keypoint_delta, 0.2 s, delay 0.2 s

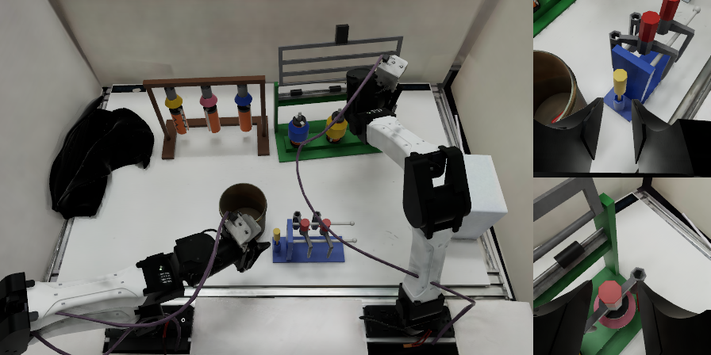R 306 770 724, 61 27 75, 78 0 -63, 46. L -25 806 332, 78 24 58, 60 0 -80, 32. Camera 954, -1 85 52, 100 2 0

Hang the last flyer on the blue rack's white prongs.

R499502501534500472462500531 L500500500503500497497500504
